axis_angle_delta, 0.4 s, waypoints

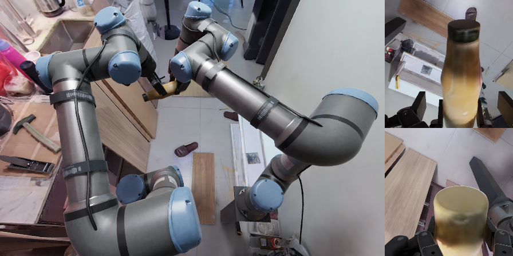R 390 118 241, -17 29 -94, -87 -50 0, 55. L 360 166 276, 15 -28 -95, 87 50 -1, 83. Camera -148 29 839, 50 1 -87, 4 -100 1

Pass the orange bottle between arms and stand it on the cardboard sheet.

right position: 0.0 0.0 0.0; gripper: 1.5
left position: 0.6 -0.8 -2.9; rotation: 0.34 -0.84 0.42 0.2; gripper: 8.4
